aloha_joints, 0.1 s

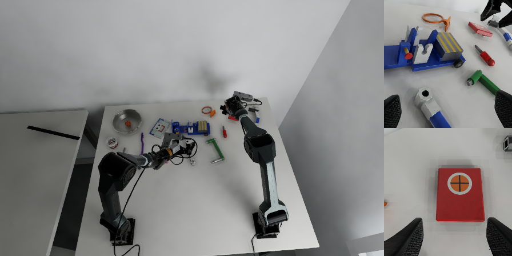R joints 11 134 -113 -15 51 40, 549 -239 78, 42 -16 -90, -38 -93 -1, 64. L joints -33 109 -43 12 -34 -32, 369 32 86, 68 -57 -47, -43 -82 38, 94. Camera -187 15 1029, 57 -2 -82, -4 -100 -1
[-0.575, 1.894, -0.751, 0.206, -0.602, -0.564, 1.00, 0.192, 2.341, -1.971, -0.256, 0.895, 0.704, 0.68]

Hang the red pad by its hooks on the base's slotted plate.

[-0.575, 1.894, -0.751, 0.206, -0.602, -0.564, 1.00, 0.174, 2.372, -1.984, -0.260, 0.893, 0.702, 0.68]
